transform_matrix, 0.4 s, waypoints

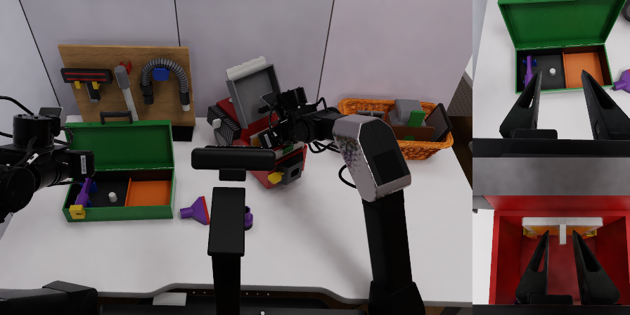R 453 -79 90, 61 45 -66, 59 -81 0, 23. L 202 318 255, 83 -3 -56, -2 -100 2, 40. Camera -385 -19 859, 70 2 -71, 3 -100 0
right matrix: 0.531 0.592 0.606 0.453 0.389 -0.806 0.447 -0.079 0.753 -0.002 -0.658 0.090; gripper: 0.023
left matrix: 0.560 -0.023 0.828 0.202 0.001 -1.000 -0.028 0.318 0.828 0.017 -0.560 0.255; gripper: 0.040

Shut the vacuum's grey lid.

right matrix: 0.536 0.510 0.673 0.392 0.321 -0.860 0.396 -0.159 0.781 0.004 -0.624 0.179; gripper: 0.024
left matrix: 0.497 -0.331 0.802 0.322 0.112 -0.892 -0.437 0.213 0.860 0.307 -0.407 0.250
